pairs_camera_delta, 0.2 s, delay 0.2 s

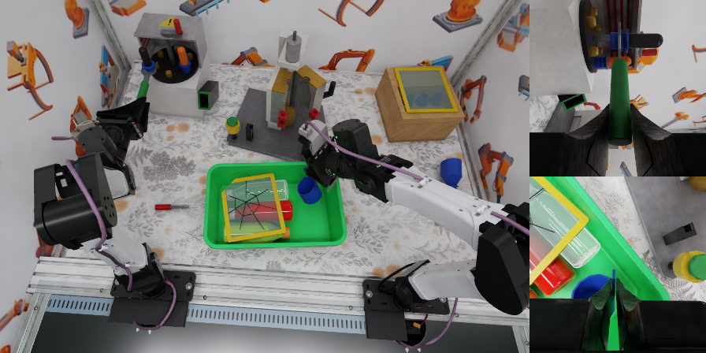R 114 -15 835, -60 -12 79, 62 -69 36, 3. L -318 -189 835, 5 -90 44, 1 -44 -90, 20. Camera 850, 1 -47 -88

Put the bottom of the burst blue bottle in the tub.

R: position x=+3 y=+14 z=+22 rotation rx=-1.6 ry=+1.6 rz=+0.8 grip=-3 | L: position x=+0 y=+0 z=+0 rotation rx=-0.1 ry=+0.0 rz=+0.0 grip=-16
